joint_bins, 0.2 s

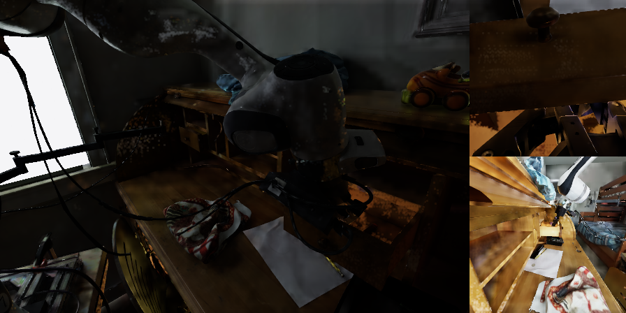R joints 24 24 -34 -114 52 149 -60, 681 -76 197, 39 15 -91, -26 96 5, 24. Camera 369 -393 521, 28 88 -39, 94 -33 -7

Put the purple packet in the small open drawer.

128 128 128 127 127 129 128 0
